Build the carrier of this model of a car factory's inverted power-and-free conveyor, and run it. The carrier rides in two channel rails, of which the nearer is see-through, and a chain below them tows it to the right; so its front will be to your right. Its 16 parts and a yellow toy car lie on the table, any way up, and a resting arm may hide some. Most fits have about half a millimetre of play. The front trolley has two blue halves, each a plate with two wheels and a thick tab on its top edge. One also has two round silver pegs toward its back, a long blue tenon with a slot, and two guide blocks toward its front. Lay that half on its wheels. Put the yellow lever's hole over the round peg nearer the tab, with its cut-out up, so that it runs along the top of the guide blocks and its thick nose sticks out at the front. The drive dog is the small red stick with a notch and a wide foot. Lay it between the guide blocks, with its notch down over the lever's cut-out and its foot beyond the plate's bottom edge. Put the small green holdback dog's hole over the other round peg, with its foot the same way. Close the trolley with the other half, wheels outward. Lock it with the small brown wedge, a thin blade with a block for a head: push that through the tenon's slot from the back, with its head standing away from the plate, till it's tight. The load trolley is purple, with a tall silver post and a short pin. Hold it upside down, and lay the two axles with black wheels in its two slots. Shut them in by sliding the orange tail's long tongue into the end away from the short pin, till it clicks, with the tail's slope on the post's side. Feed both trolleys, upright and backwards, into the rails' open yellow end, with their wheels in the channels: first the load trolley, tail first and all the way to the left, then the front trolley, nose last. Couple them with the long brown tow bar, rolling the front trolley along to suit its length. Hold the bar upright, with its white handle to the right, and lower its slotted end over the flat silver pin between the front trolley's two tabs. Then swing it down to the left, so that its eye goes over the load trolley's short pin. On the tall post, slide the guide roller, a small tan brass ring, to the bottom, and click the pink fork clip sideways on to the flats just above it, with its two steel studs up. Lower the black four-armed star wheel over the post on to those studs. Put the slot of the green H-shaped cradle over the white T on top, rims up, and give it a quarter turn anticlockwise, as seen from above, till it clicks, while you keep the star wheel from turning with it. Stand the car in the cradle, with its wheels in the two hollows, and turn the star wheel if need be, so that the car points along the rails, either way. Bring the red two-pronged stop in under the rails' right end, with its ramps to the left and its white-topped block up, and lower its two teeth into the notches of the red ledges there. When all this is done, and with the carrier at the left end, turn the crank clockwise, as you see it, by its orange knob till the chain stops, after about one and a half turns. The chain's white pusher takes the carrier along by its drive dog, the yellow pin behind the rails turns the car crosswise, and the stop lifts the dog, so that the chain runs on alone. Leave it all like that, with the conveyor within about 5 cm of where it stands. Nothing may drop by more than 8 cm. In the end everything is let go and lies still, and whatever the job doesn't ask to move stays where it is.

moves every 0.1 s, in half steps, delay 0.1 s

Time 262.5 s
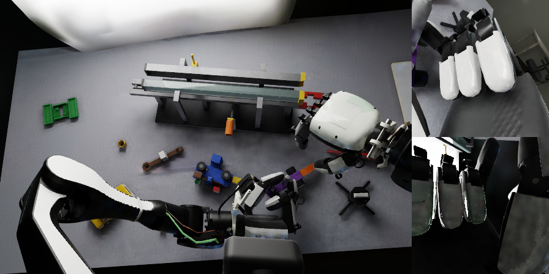C572 R530664291430556456558511420029 L521695285545549575585501448010

L502514496
L502514496
L502514496
L502512496
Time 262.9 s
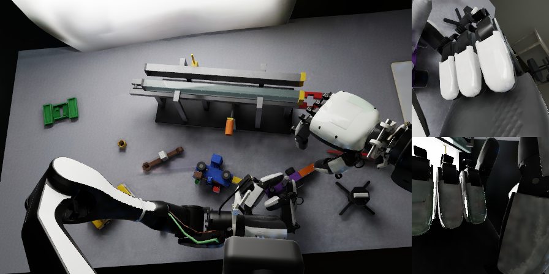C572 R530664291430556456558511420029 L521698285545549575586501448010

L503510495
L502506496
L502504496
L502502496
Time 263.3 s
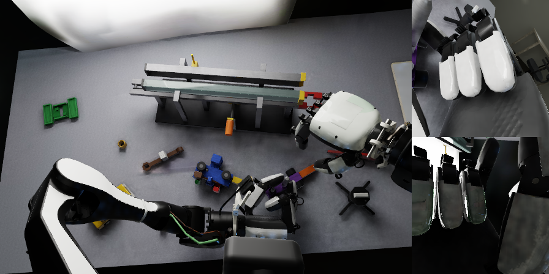C572 R530664291430556456558511420029 L521698285545548575585500448010

L502502496
L501502494
L502502496
hold
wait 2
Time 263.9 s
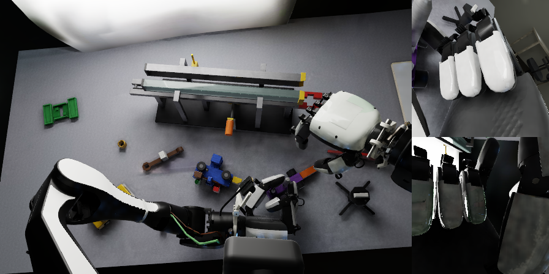C572 R530664291430556456558511420029 L521698284546548575585500448010

L499502498500500500522
L499502498500500500522
L500500500500500500517
L498500501500500500510
L498500501500500500507
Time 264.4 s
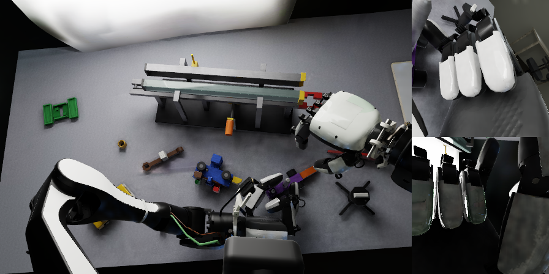C572 R530664291430556456558511420029 L521698284546548575585500448021

L498500501500500500506
L498502501500500500505
L498500501500500500505
L500486503
